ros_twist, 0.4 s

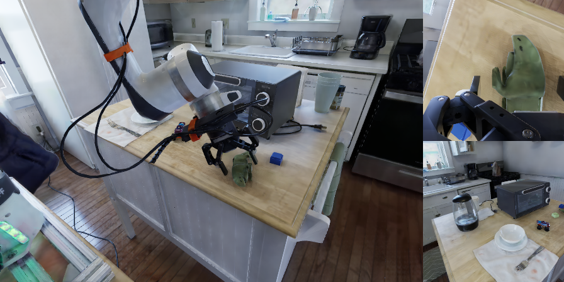R 427 -365 33, -3 -54 -84, -35 79 -50, 88. Camera 13 -548 410, 70 47 -53, 54 -84 -3

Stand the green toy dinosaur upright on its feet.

twist: {linear: {x: -0.001, y: 0.001, z: 0.000}, angular: {x: 0.00, y: 0.00, z: 0.00}}
gripper: {position: 0.088}
